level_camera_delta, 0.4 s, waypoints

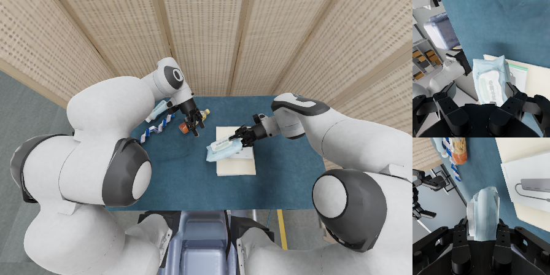R 135 720 243, -88 40 -25, 47 78 -41, 39. L -33 668 281, 42 61 -67, 25 63 73, 85. Camera 870, 0 94 35, 100 0 0

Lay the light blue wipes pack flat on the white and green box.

R544512501540504504461 L488495511526533489500
